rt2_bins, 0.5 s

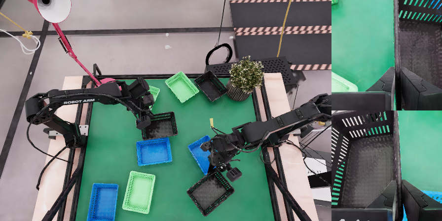R -159 -151 127, -54 46 -71, 78 58 -23, 5. L 86 94 130, -10 -54 -84, -96 -15 22, 5. Camera -265 2 1005, 40 3 -92, 0 -100 -3

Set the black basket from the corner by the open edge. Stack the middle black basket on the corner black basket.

0 126 151 127 129 129 136 255 107 138 129 128 126 137 255
